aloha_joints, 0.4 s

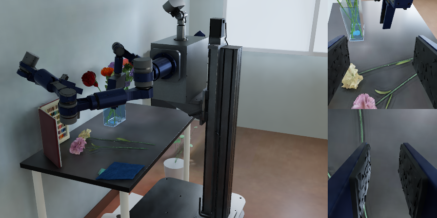R joints -49 126 58 -73 -7 119 31, 419 48 190, 13 3 -99, 21 -98 0, 22. L joints 1 31 -15 -76 -147 86 73, 456 310 345, -9 -88 -46, -100 9 1, 51. Torso joints 507. Base. Camera -633 1583 844, 42 -84 -34, -90 -44 0
[0.026, 0.543, -0.259, -1.327, -2.561, 1.508, 1.267, 0.59, -0.851, 2.198, 1.016, -1.272, -0.119, 2.073, 0.535, 0.26, 0.507, 0.000, 0.000, 0.000]

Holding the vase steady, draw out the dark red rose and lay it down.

[0.026, 0.543, -0.259, -1.327, -2.561, 1.508, 1.267, 0.60, -0.851, 2.198, 1.016, -1.272, -0.118, 2.072, 0.535, 0.26, 0.507, 0.004, -0.019, -0.024]
